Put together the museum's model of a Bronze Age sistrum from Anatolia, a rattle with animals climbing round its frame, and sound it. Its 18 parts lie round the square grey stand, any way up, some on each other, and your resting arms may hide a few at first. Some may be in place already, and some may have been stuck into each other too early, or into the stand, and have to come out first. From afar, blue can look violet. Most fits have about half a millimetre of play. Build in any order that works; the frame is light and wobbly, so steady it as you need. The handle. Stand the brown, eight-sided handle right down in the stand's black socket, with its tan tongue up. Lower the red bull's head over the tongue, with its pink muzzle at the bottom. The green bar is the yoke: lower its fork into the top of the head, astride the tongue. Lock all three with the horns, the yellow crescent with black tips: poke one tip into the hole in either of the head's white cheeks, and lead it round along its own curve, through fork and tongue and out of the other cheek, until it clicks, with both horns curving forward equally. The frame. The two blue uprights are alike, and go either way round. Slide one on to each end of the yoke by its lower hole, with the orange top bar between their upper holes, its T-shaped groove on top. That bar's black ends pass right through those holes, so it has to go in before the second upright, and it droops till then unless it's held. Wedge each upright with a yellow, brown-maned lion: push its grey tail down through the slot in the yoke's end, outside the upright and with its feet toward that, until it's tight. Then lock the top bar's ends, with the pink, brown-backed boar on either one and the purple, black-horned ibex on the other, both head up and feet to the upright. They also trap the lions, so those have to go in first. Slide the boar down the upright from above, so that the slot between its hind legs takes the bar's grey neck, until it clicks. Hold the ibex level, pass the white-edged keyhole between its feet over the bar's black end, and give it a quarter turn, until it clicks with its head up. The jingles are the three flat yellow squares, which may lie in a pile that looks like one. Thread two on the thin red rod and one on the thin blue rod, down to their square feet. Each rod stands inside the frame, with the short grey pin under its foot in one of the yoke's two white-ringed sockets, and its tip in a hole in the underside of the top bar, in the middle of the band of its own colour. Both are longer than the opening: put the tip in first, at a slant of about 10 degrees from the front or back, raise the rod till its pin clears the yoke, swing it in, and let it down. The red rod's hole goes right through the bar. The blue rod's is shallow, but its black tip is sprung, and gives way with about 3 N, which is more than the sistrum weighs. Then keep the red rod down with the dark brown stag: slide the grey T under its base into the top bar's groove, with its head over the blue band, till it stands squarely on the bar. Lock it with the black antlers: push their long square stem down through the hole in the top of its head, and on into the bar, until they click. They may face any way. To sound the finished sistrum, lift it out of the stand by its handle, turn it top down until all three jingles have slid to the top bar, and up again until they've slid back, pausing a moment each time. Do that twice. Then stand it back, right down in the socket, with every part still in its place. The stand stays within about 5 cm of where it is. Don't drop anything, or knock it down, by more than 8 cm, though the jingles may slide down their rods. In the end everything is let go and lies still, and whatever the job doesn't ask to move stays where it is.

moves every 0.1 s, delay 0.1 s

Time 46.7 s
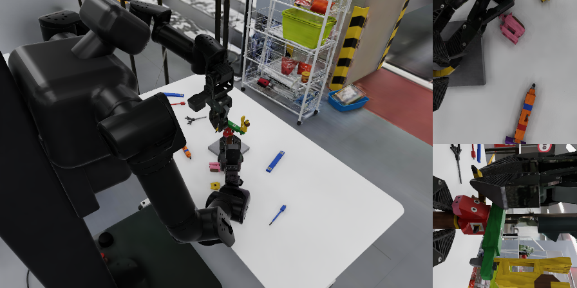C543 R517713489501499600600501499022e489673358 L505705486500600508433494574018e435614521

L501493502
L500486501
L501473498501498499500
L501465497502497498500
L500470493504489495506
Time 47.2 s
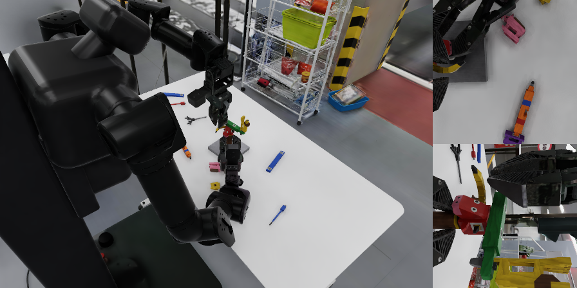C543 R517713489500499600600501500022e489673358 L504698486500600509432493573018e434612522

L497479491506481493506
L492488486507479492505
L491492486508477492500
L491505488506481494500
